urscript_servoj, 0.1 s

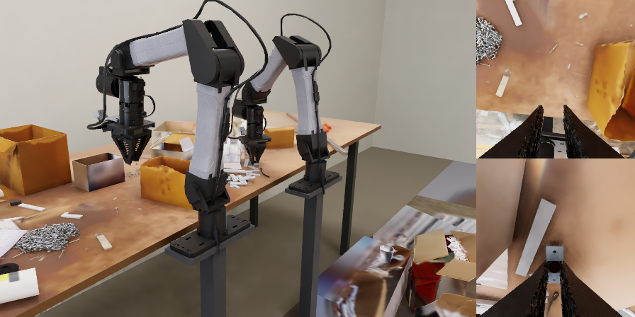R joints -13 101 57 -45 0 19, 279 -296 14, -1 -1 -100, -54 -84 1, 16. L joints 3 81 69 -73 -1 -7, 252 247 156, 8 2 -100, 17 -99 -1, 26. Camera -580 854 454, 60 -74 -29, -78 -63 0
servoj([-0.2277, 1.7691, 0.9869, -0.7870, 0.0004, 0.3265]) # right
rq_move(213) # right
servoj([0.0566, 1.4197, 1.2087, -1.2724, -0.0113, -0.1232]) # left
rq_move(185) # left

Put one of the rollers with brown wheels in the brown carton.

rq_move(242) # right
servoj([0.0611, 1.4183, 1.2115, -1.2829, -0.0116, -0.1144]) # left
